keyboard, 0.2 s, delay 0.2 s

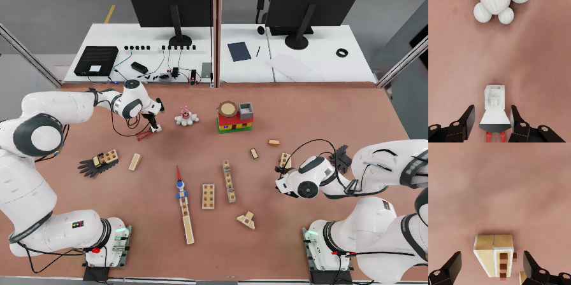R 393 989 315, 16 87 47, -94 0 33, 82. L -376 980 612, 1 100 1, 42 0 -91, 50. Camera 1046, -1 90 44, 100 1 0

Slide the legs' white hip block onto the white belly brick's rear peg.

R> d3 f17 w9 L> f19
